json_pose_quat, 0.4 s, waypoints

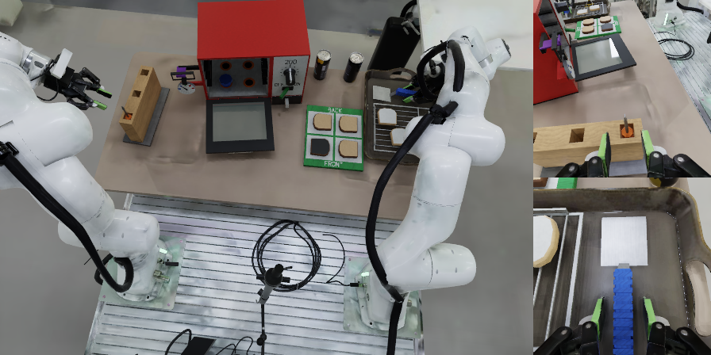R 681 -470 16, -2 61 -79, 100 2 -1, 46. L 399 542 206, -6 -82 -57, -100 7 0, 36. Camera -209 -9 1170, 39 3 -92, 11 -99 2
{"right": {"position": [0.681, -0.470, 0.016], "rotation": [0.234, -0.665, -0.673, -0.225], "gripper": 0.046}, "left": {"position": [0.399, 0.542, 0.206], "rotation": [0.338, 0.603, -0.650, 0.315], "gripper": 0.036}}

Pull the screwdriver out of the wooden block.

{"right": {"position": [0.681, -0.485, 0.088], "rotation": [0.234, -0.665, -0.673, -0.223]}, "left": {"position": [0.397, 0.496, 0.175], "rotation": [0.337, 0.603, -0.650, 0.315]}}
